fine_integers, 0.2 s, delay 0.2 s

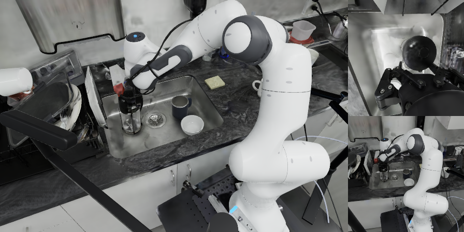R 625 169 206, 9 6 -99, 97 -23 7, 87. Camera -153 403 997, 57 -32 -75, -49 -87 0
62515,16906,20617,24493,19502,1631,8747

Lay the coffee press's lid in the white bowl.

62006,16632,21003,24412,19487,1574,8699
